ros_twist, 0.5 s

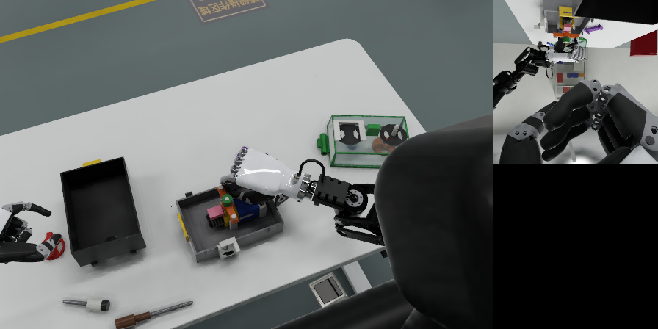R 483 -1 69, 9 79 -61, 50 49 71, 0, tips -66 121 182, -75 151 201, -73 119 151, -92 124 140, -112 129 130. L 440 321 243, 14 -95 -28, 99 15 -1, 41, tips 48 109 185, 52 185 195, 53 126 143, 74 131 135, 94 134 126. Camera -26 173 968, 51 -22 -83, -39 -92 0

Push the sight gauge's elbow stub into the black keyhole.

right_twist: {linear: {x: -0.004, y: -0.027, z: 0.026}, angular: {x: -0.01, y: 0.02, z: -0.01}}
right_gripper: {position: 0.000}
right_thumb: {thumb_x: 0.000, thumb_y: 0.000, thumb_z: 0.000}
right_index: {index_x: 0.000, index_y: 0.000, index_z: 0.000}
right_middle: {middle_x: 0.000, middle_y: 0.000, middle_z: 0.000}
right_ring: {ring_x: 0.000, ring_y: 0.000, ring_z: 0.000}
right_little: {little_x: 0.000, little_y: 0.000, little_z: 0.000}
left_twist: {linear: {x: 0.000, y: 0.000, z: 0.000}, angular: {x: 0.00, y: 0.00, z: 0.00}}
left_gripper: {position: 0.046}
left_thumb: {thumb_x: 0.000, thumb_y: 0.000, thumb_z: 0.000}
left_index: {index_x: 0.000, index_y: 0.000, index_z: 0.000}
left_middle: {middle_x: 0.000, middle_y: 0.000, middle_z: 0.000}
left_ring: {ring_x: 0.000, ring_y: 0.000, ring_z: 0.000}
left_little: {little_x: 0.000, little_y: 0.000, little_z: 0.000}
